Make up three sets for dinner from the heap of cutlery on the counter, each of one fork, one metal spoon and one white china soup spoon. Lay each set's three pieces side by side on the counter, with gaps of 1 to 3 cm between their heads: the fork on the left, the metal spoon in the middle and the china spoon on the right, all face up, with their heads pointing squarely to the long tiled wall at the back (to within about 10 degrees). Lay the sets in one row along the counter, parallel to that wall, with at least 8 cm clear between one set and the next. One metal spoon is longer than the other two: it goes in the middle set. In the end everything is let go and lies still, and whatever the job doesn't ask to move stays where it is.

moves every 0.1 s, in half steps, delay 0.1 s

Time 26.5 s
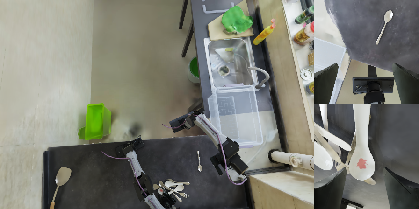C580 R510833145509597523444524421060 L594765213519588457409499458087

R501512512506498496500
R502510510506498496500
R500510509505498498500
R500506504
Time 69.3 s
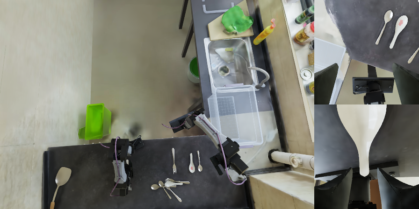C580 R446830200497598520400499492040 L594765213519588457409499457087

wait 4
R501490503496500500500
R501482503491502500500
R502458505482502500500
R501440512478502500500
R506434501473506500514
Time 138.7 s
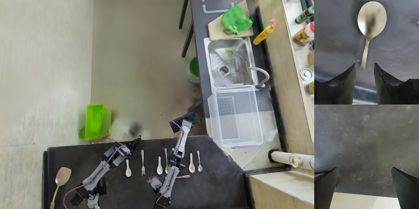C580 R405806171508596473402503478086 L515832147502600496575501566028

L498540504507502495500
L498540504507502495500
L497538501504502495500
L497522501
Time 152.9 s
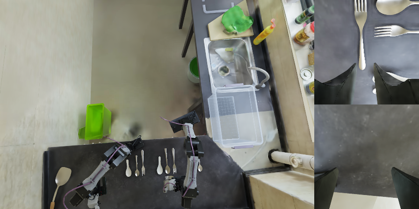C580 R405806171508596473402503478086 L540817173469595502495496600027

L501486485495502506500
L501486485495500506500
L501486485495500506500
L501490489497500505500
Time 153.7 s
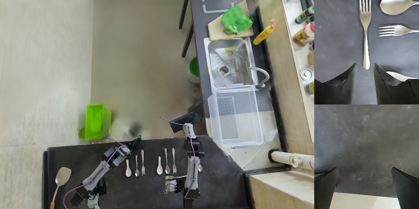C580 R405806171508596473402503478086 L540815172467594501496498600027

hold
L502510501499498493500
L502520501499498488500
L502544505500498473500
L506568512503496461500
L503582521507498459500
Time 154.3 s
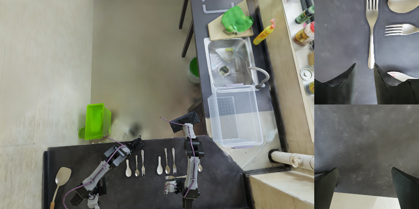C580 R405806171508596473402503478086 L540819169473596497496502600027

L504584524508496461500
L511578523510494469500
L514568522510494478500
L510554520510496485500
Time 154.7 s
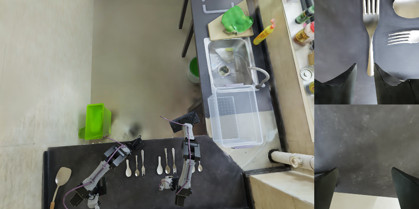C580 R405806171508596473402503478086 L540829170485599498496501600027

L506546521508496488500
L502538519507498490500
L501532521506498492500
L499526520506498492500
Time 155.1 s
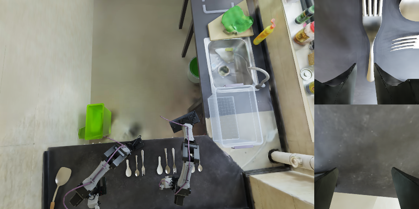C580 R405806171508596473402503478086 L541833170488599499496500600027

L499520520505498494500
L498518519505498494500
L498518519505498494500
L498518519505498494500
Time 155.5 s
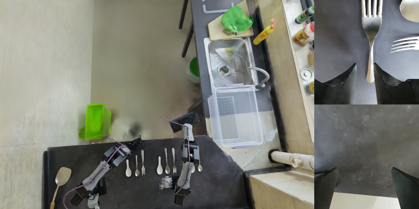C580 R405806171508596473402503478086 L541834170488599500495500600027

L499514515504498495500
L500508509
L500504504
L501502503501500498473
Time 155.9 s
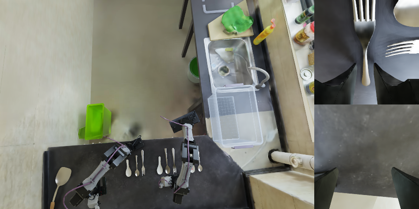C580 R405806171508596473402503478086 L541836172490600502495498600027

L499500502500500500473
L500500500500500500489
L500500500500500500493
L500500500500500500493
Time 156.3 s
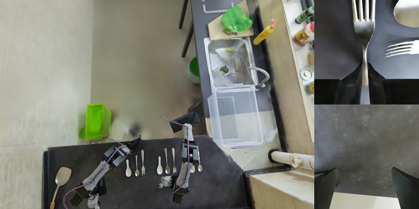C580 R405806171508596473402503478086 L541836172491600502494498600008

L500500500500500500493
L500494500
L500490500497500501493
L500470500496500500493
L500452500493502501493
L499426497493502501493
L496402494493500501493
L493394477488500503493
L491398463483500503493
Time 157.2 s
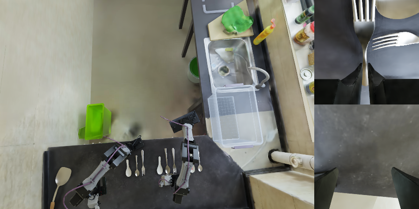C580 R405806171508596473402503478086 L541832176492599508494491599008

L494422471485500504493
L494442475485500504492
L495456482488500503493
L497458483488500503493
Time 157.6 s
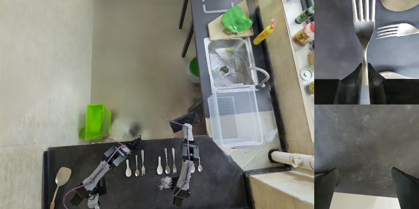C580 R405806171508596473402503478086 L541826174492599507494493600008

L497458483488500503493
L495458482488500503493
L496462485488500503493
L498470490490500502493
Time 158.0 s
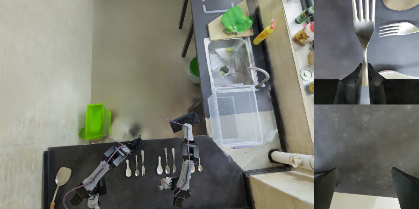C580 R405806171508596473402503478086 L541824173492600505494495600008

L498480495
L499494497
hold
hold
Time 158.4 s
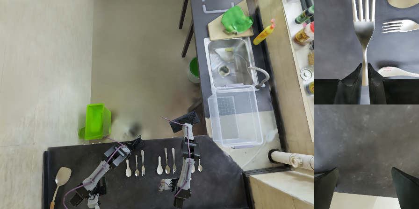C580 R405806171508596473402503478086 L540821171491600501494499600008

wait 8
L505502507502496501492
L513504511502490501493
L527506522502476501492
L542506533502464501492
L552506539500454500492
L563504539500448500493
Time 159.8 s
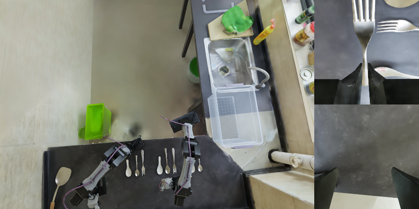C580 R405806171508596473402503478086 L542821175491600500485498599008

L566506543500444500492
L566508543502444501493
L565510545502444501493
L563510544500444500492
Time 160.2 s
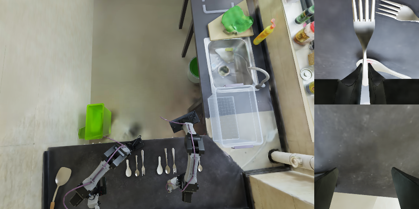C580 R405806171508596473402503478086 L551821181491600497460499591008

L561510545500444500492
L561510545501444498493
L563510544503444499493
L565512545503444499492
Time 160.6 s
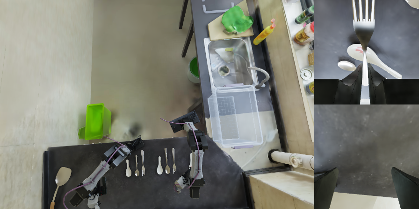C580 R405806171508596473402503478086 L561822187492599493434500575008

L564512547501444498492
L562512546501444498493
L560510547501444498492
L561512545501444498492
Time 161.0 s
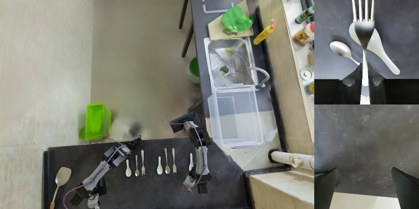C580 R405806171508596473402503478086 L569823193494599491418500557008

L561512548501444498493
L561512548501444498493
L561512548501446498493
L560514547501446498493
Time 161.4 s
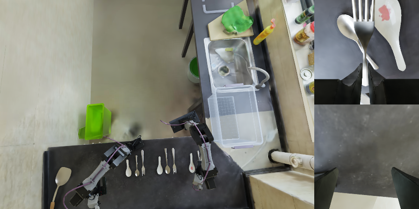C580 R405806171508596473402503478086 L578823199497599489405501532008

L559516548503446499492
L555516547503448499492
L539514534503464499493
L527524526503474499493
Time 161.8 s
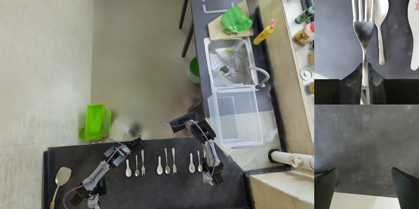C580 R405806171508596473402503478086 L586825205500599488400501506008

L521532521504480500492
L520534523506482501493
L516536521508486502493
L513538520508490502492
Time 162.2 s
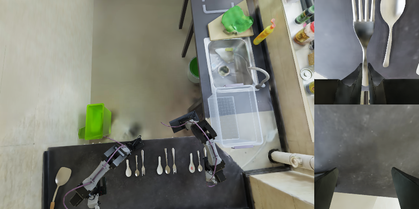C580 R405806171508596473402503478086 L589826206502599487400501497008

L508542520510494503493
L507544521512494503493
L506546521513496502492
L507542519513496502492
